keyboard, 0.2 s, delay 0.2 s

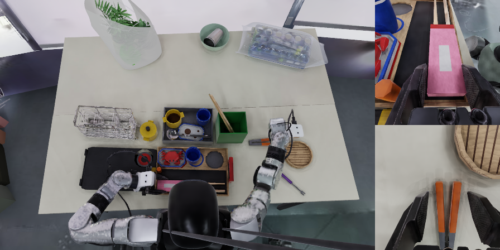R 357 1079 368, 26 97 3, 6 1 -100, 47. L -79 1044 180, 88 48 -2, -2 -2 -100, 40. Camera 1103, 0 93 37, 100 0 0

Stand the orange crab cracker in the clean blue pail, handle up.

R> a1 f4 s1 L> z12
